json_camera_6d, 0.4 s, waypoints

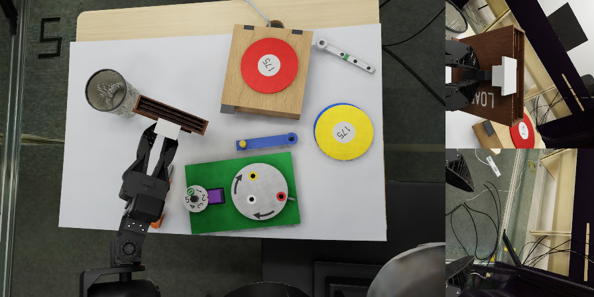R 664 -262 597, -10 -73 68, 96 -26 -13, 92. L -120 -44 737, 22 -90 38, 90 34 28, 14. Camera 865, -17 -10 -98
{"right": {"position": [0.664, -0.262, 0.597], "rotation": [-0.273, -0.633, -0.725, 0.957, -0.259, -0.134], "gripper": 0.092}, "left": {"position": [-0.120, -0.044, 0.737], "rotation": [0.377, -0.284, -0.882, 0.899, 0.339, 0.276], "gripper": 0.014}}

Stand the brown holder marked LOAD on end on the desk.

{"right": {"position": [0.664, -0.262, 0.597], "rotation": [-0.273, -0.633, -0.725, 0.957, -0.259, -0.134], "gripper": 0.092}, "left": {"position": [-0.112, -0.046, 0.778], "rotation": [-0.005, -0.471, -0.882, 0.999, 0.040, -0.027], "gripper": 0.000}}
